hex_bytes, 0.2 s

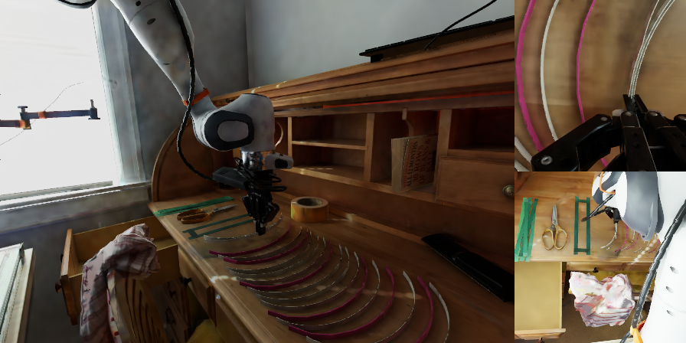R -3 290 628, -1 100 1, -61 -1 79, 6. Camera 316, -1 20 98, 100 4 0

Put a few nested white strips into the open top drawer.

82D895672800800800FFF
